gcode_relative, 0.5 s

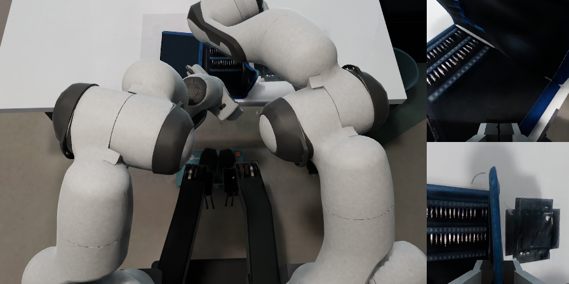R 698 -76 125, -3 -28 -96, 2 -96 27, 6. L 578 -13 21, 49 -27 -83, -72 -66 -21, 2. Camera -18 29 986, 40 -1 -91, -3 -100 0

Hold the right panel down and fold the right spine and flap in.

T1 G91 G1 X1.1 Y0.1 Z-5.6 A0.6 B-0.1 C-0.1 S39.7
T2 G91 G1 X-0.1 Y-0.4 Z0.2 A-0.1 B-0.1 C0.0 S0.0
